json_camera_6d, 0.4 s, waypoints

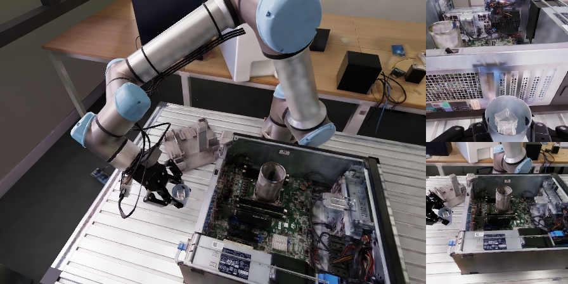R -87 155 683, 69 63 36, -31 71 -63, 46. Camera 725, 0 -68 -73
{"arm": {"position": [-0.087, 0.155, 0.683], "rotation": [0.648, -0.327, -0.688, -0.314, 0.708, -0.632], "gripper": 0.046}}

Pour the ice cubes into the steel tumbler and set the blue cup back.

{"arm": {"position": [-0.055, 0.070, 0.613], "rotation": [0.775, -0.082, -0.626, -0.404, 0.698, -0.592], "gripper": 0.030}}
